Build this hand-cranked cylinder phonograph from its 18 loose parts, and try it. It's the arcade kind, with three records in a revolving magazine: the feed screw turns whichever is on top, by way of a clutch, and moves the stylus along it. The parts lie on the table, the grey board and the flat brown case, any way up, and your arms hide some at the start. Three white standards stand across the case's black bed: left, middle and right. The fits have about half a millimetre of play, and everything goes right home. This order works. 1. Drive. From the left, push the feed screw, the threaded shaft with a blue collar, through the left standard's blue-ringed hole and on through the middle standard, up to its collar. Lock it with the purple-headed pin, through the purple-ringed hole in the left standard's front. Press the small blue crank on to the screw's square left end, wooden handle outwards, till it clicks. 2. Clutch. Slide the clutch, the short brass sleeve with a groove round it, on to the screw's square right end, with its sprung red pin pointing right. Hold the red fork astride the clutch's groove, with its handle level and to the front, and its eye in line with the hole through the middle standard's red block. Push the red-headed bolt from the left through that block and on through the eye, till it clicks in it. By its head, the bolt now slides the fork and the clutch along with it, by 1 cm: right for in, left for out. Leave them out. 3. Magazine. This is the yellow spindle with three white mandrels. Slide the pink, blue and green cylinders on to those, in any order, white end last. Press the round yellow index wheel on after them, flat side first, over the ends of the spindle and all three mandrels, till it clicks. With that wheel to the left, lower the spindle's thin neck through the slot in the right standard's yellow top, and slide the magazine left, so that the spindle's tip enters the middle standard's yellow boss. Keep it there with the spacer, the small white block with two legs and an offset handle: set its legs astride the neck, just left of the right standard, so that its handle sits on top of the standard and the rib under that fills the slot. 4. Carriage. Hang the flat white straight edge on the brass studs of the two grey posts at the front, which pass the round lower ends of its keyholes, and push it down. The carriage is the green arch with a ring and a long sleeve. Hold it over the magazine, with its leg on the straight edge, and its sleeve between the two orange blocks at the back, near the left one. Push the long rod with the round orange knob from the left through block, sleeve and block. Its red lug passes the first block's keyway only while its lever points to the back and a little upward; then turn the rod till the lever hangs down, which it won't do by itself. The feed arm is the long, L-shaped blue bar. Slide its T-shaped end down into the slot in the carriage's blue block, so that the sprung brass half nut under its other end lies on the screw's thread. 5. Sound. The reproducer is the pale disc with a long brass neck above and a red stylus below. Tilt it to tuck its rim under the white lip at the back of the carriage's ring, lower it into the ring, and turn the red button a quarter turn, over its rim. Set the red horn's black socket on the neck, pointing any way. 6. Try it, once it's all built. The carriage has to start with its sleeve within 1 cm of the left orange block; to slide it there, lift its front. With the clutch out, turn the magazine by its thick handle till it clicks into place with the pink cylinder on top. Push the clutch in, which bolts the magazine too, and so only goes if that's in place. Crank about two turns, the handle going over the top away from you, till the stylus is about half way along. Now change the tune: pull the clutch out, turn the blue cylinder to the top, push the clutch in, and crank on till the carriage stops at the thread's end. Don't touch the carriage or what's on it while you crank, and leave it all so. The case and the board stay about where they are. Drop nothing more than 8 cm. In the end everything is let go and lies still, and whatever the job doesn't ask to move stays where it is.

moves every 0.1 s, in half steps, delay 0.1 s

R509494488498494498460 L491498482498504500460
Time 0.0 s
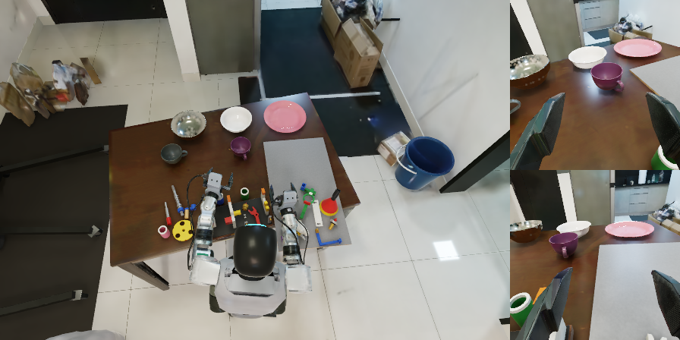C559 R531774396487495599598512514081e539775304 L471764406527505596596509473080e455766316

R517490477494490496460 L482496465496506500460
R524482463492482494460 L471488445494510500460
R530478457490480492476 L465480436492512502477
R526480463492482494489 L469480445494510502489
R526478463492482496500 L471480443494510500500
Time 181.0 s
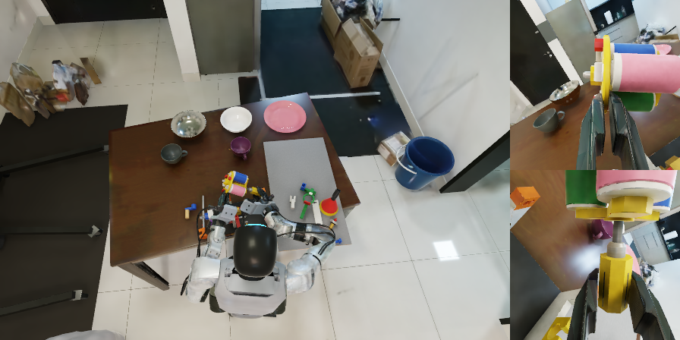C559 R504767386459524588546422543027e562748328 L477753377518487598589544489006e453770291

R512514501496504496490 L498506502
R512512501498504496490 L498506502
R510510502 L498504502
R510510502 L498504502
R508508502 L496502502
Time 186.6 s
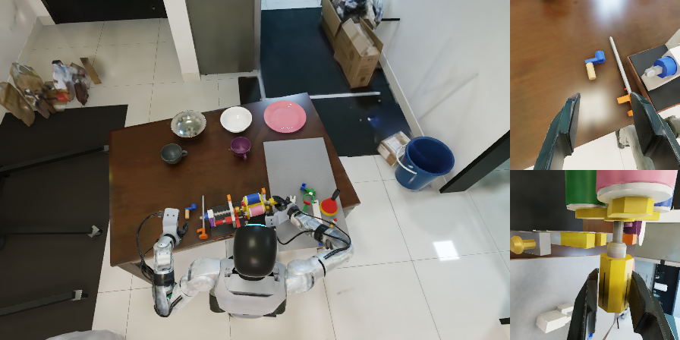C559 R523782382444544570489412547027e574739319 L432771353512560579599500486049e434755280

R516512503496506496490 L494502498
R512508501
R506504500
R496496498
R496496498
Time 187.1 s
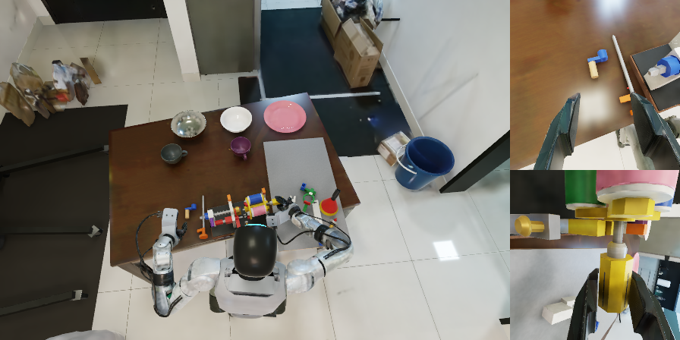C559 R526784382448547571488414549027e575739319 L432771353511561579599500487049e434755280

R496494500
R496496500
R496496500
R498496502
hold
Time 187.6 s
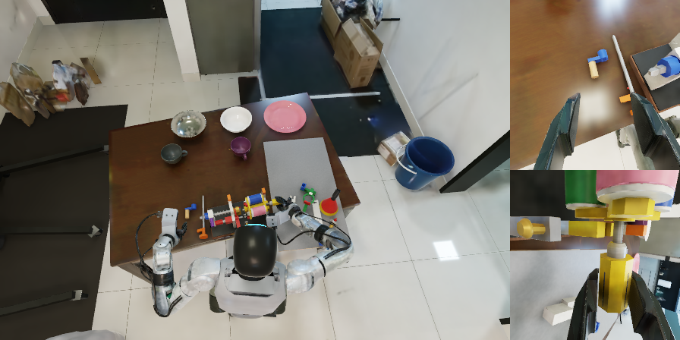C559 R525784382447547570489414549027e575740318 L431771353511561579599500487049e434755280

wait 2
R498502500502504500490
R498506500502506500490
R498514500
R498520500
R500524500
R504524498
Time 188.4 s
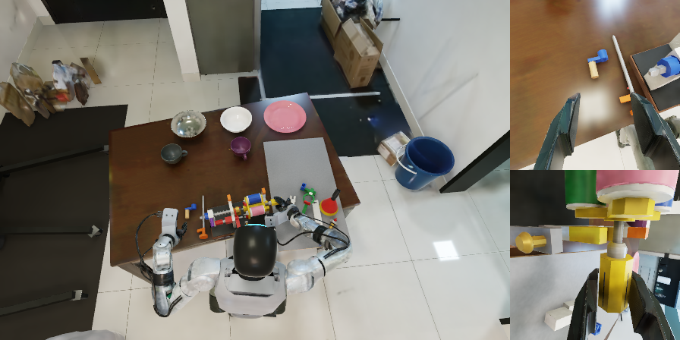C559 R525786383448546572491413549027e574741319 L432771353511561579599500487049e434755280

R502522496
R502522496
R504528498
R504530496498500494490
R504528496496500494490
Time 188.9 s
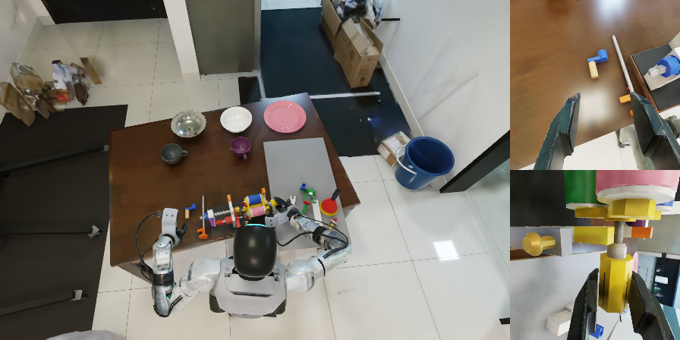C559 R525787383447543573493412546027e573742319 L432771353511561579599500487049e434755280

R502526492494500492490
R504526492494500492490
R504526492494500492490
R504526492494500492490
R504526490494500492490
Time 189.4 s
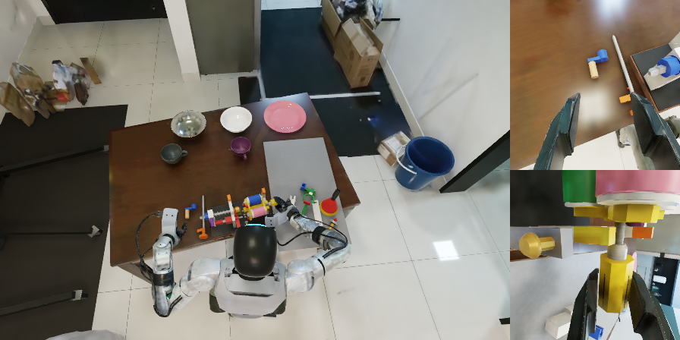C559 R524787383447542574493411546027e573743319 L432771353511561579599500487049e434755280

R504524490494500494490
R504526490494500494490
R504524492494500494490
R504520492494500494490
R504520492494500494490
R504512492494500494490
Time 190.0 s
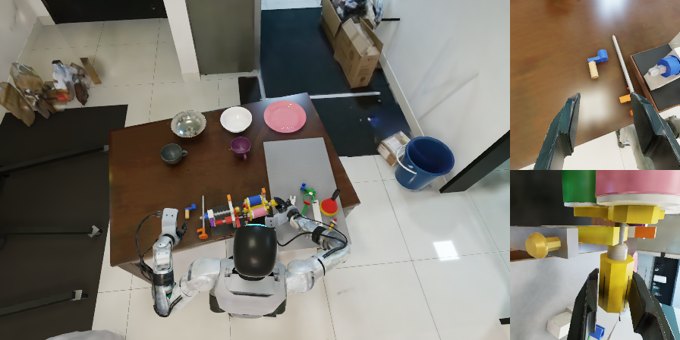C559 R525788383447542574492411546027e573743319 L432771353511561579599500487049e434755280

R504504492496500496490
R504500492
R504498494
R500500496498500498490
R506506500
